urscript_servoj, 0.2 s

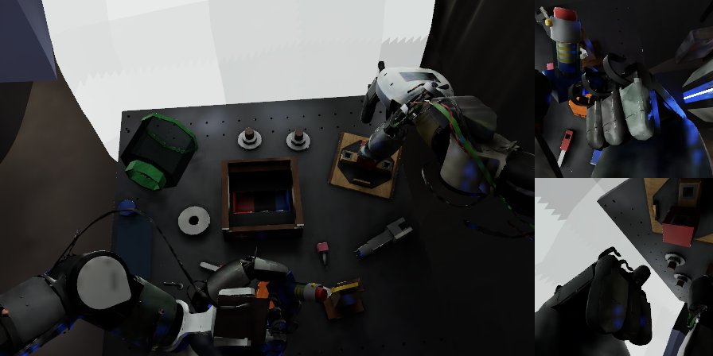R joints -15 -69 71 109 36 -147, 562 -164 99, 22 72 -66, -97 26 -5, 47, tips 40 107 68, 42 34 75, 23 74 2, 36 73 -13, 47 71 -29. L joints 26 -54 50 132 -55 101, 325 4 124, 63 -69 -34, -68 -29 -67, 32, tips 35 -100 77, 32 -40 80, 25 -73 17, 41 -70 5, 56 -67 -8. Camera 160 47 690, 50 -6 -86, -13 -99 0
servoj([-0.2643, -1.1969, 1.2446, 1.9042, 0.6233, -2.5739]) # right
rq_move(129) # right
set_thumb([0.040, 0.107, 0.068]) # right
set_index([0.042, 0.034, 0.075]) # right
set_middle([0.023, 0.074, 0.002]) # right
set_ring([0.036, 0.073, -0.013]) # right
set_little([0.047, 0.071, -0.029]) # right
servoj([0.4501, -0.9401, 0.8789, 2.3025, -0.9535, 1.7678]) # left
rq_move(169) # left
set_thumb([0.035, -0.100, 0.077]) # left
set_index([0.032, -0.040, 0.080]) # left
set_middle([0.025, -0.073, 0.017]) # left
set_ring([0.041, -0.070, 0.005]) # left
set_little([0.056, -0.067, -0.008]) # left

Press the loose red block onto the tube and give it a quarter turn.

servoj([-0.2440, -1.2225, 1.2564, 1.9390, 0.7095, -2.6115]) # right
rq_move(111) # right
servoj([0.4480, -0.9374, 0.9623, 2.2858, -1.0591, 1.8073]) # left
rq_move(255) # left
set_index([0.032, -0.039, 0.080]) # left
